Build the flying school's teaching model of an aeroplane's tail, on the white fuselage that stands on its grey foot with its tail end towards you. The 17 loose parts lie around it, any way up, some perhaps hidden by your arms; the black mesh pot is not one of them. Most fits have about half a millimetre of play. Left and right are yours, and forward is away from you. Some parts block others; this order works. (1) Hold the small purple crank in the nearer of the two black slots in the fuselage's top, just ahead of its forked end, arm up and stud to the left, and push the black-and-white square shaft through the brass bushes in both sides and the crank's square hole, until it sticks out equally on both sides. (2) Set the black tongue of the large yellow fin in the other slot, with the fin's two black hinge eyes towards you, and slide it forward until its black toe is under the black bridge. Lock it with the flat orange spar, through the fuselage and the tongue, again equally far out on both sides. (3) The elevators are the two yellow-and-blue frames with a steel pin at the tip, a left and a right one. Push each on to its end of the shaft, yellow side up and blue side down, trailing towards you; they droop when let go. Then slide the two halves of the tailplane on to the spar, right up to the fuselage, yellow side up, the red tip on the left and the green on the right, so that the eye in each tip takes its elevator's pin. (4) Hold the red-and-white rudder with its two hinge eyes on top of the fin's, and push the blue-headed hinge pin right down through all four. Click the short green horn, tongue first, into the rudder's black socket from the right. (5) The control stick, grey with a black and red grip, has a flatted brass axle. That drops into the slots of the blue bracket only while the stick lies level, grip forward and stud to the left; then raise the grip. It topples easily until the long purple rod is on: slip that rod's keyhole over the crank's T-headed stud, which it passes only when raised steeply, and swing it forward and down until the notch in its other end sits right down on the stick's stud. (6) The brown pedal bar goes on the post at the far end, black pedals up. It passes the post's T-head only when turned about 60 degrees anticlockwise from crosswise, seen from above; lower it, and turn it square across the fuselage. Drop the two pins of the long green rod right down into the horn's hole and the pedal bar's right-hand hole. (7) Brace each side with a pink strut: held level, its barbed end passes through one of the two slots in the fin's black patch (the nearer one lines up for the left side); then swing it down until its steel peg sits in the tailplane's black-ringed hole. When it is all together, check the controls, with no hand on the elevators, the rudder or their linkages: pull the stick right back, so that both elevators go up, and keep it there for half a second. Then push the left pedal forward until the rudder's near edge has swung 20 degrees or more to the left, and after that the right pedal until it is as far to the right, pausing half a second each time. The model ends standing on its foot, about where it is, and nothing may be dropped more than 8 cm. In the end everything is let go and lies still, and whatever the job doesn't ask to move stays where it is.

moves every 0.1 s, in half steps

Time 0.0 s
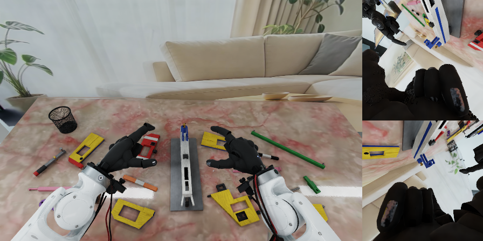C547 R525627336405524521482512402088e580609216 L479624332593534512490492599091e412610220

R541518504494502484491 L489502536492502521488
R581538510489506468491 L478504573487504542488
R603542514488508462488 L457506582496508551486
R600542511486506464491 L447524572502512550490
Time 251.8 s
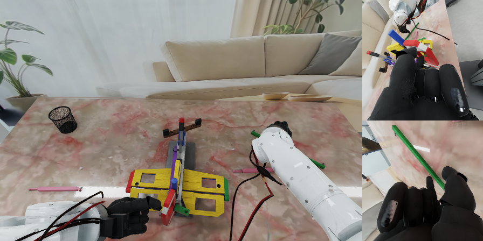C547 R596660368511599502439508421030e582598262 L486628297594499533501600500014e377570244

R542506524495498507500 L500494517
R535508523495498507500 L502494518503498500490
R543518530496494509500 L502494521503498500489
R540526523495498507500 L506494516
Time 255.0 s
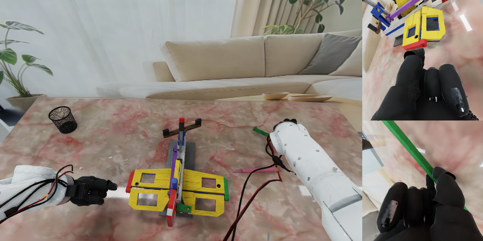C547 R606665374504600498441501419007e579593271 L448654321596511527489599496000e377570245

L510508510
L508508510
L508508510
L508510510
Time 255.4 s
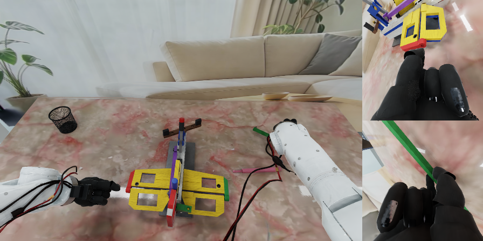C547 R606665374504600498441501419007e579593271 L450656322596511527489599497000e378572246

L506506509
L504502508
L501498508
L500496507
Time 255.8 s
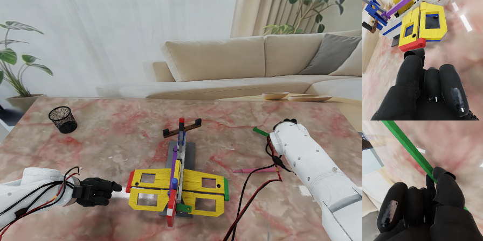C547 R606665374504600498441501419007e579593271 L451657322596511527489599497000e379573247

L500496507
L500496507
L500496507
L500498507
L499498504
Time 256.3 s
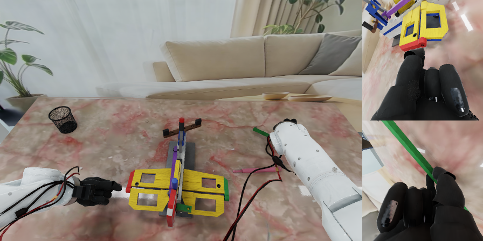C547 R606665374504600498441501419007e579593271 L450657322596511527489599497000e379573247

L500496503
hold
hold
hold
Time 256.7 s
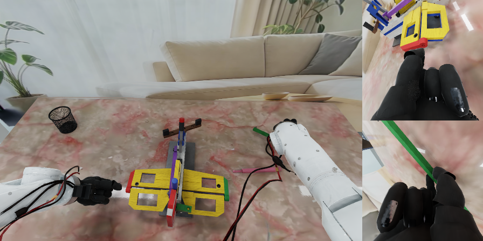C547 R606665374504600498441501419007e579593271 L451657323596511527489599498000e379573247

hold
L510500500
L518498498
L527498497
L527498497
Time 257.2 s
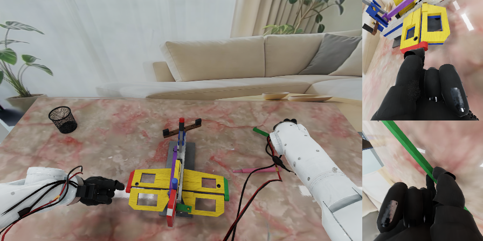C547 R606665374504600498441501419007e579593271 L453657323595511528489599498000e379573247

L524500497
L522500496
L521498495
L526496494
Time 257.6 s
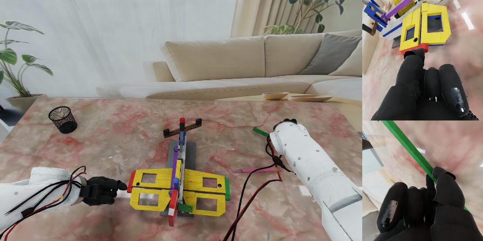C547 R606665374504600498441501419007e579593271 L455657323595512528488599498000e380574248

L526498494
L526498494
L529498494
L529498494
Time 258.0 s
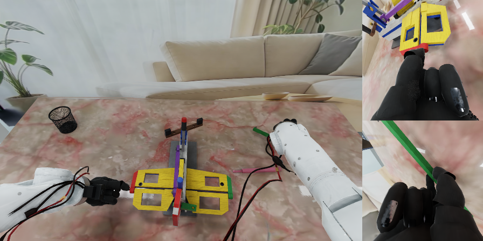C547 R606665374504600498441501419007e579593271 L457657322595512528488599498000e381575249

L526496494
L519496494
L513498495
L513498495
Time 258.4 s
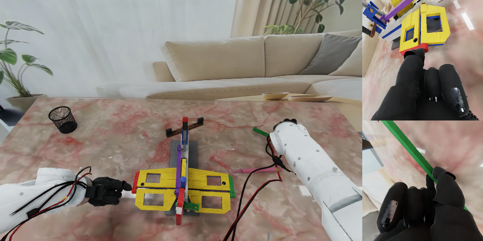C547 R606665374504600498441501419007e579593271 L459657322595512528488599498000e381575249

L513498495
L513498495
L510498497
L510498497
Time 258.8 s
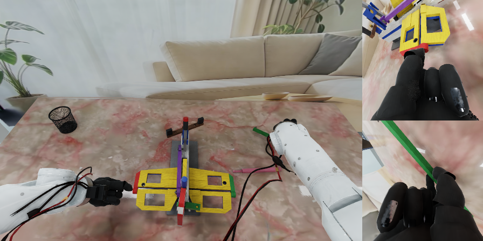C547 R606665374504600498441501419007e579593271 L460657322595512528489599498000e381576249

L507500497
L504500498
hold
hold
R478472487492498521496 L484484501497502500500
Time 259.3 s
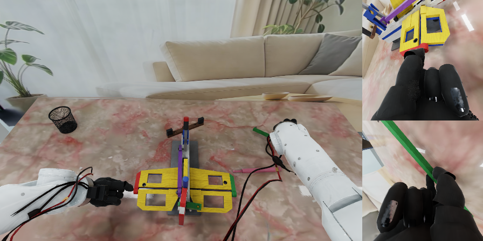C547 R605665373500600496441497419007e580593270 L460656321596511527490599497000e381575249

R454442472486494541496 L466468503
R446424476491496547496 L481434531493496503500
R438432476493500551496 L506412551489492505500
R431442473492504553496 L534394563494494501500
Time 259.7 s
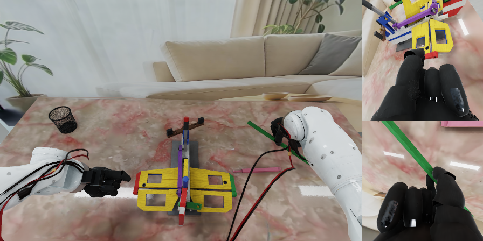C547 R591653367464593487449469420007e587593264 L461643326595513528490599489000e380572251

R429446472493506551496 L539398562497496500500
R421450474490508549496 L546402559497496500500
R419454472485510548496 L551404560499496502500
R411456474483512549496 L553406560499496502500
